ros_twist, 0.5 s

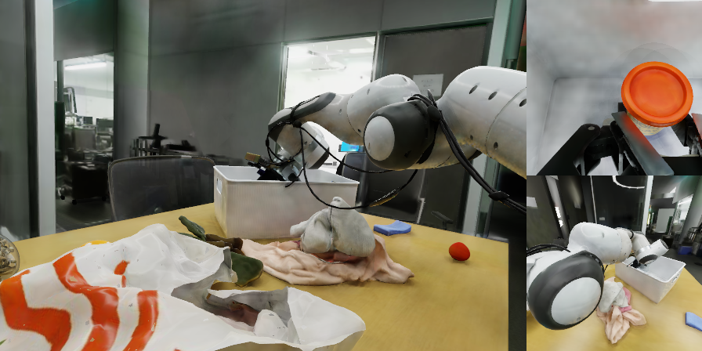R 799 -173 25, 28 58 -77, 88 -48 -5, 41. Camera 98 476 292, 68 -72 -14, -72 -69 7

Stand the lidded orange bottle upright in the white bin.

twist: {linear: {x: 0.000, y: 0.000, z: -0.004}, angular: {x: 0.01, y: 0.00, z: 0.01}}
gripper: {position: 0.026}
